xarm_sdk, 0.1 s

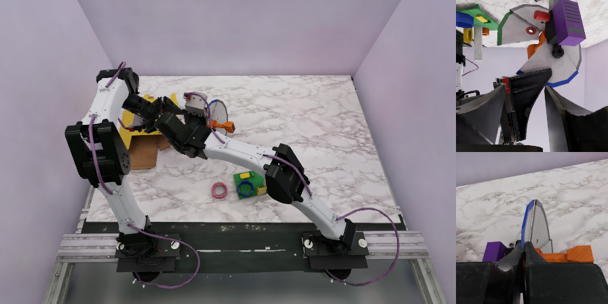R 410 119 184, 94 -31 -16, -31 -95 2, 3. L 377 207 195, 2 -66 -75, 100 1 1, 48. Camera -107 49 848, 48 -1 -88, -1 -100 0
right.set_servo_cartesian([409.8, 118.6, 184.3, 173.0, -80.7, -11.2])
right.set_gripper_position(32)
left.set_servo_cartesian([377.4, 207.4, 195.2, 179.1, 41.4, 90.0])
left.set_gripper_position(472)

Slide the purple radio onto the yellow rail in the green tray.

right.set_servo_cartesian([412.4, 107.5, 199.2, 191.4, -80.8, -26.8])
right.set_gripper_position(0)
left.set_servo_cartesian([377.4, 168.3, 182.0, 178.8, 40.9, 83.8])
left.set_gripper_position(474)
